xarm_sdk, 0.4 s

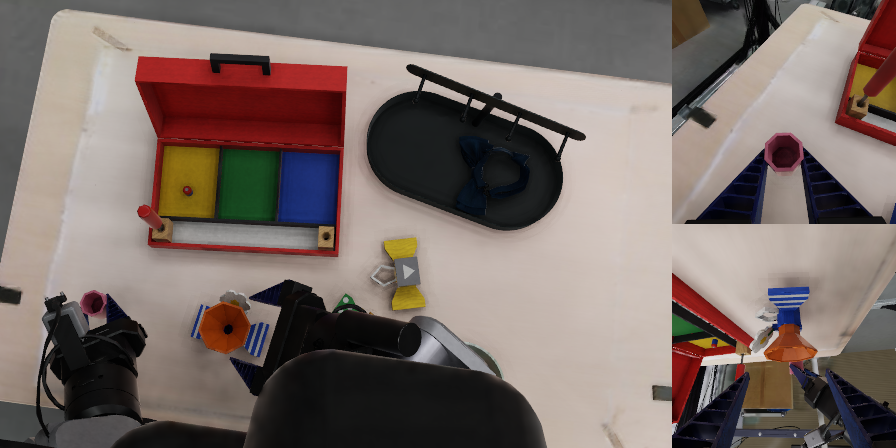R 185 133 120, 11 64 -76, -99 15 -1, 81. L 194 351 69, 70 37 -61, 49 -87 3, 34. Camera 137 10 1222, 18 2 -98, 14 -99 0
right.set_servo_cartesian([184.8, 133.4, 119.7, -179.6, 40.7, -98.6])
right.set_gripper_position(668)
left.set_servo_cartesian([193.6, 350.6, 68.9, 177.0, -52.3, 31.9])
left.set_gripper_position(277)

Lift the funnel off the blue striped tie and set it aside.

right.set_servo_cartesian([185.0, 139.5, 116.9, -179.5, 40.5, -98.4])
right.set_gripper_position(675)
left.set_servo_cartesian([180.1, 367.8, 50.3, 180.2, -54.3, 29.9])
left.set_gripper_position(0)
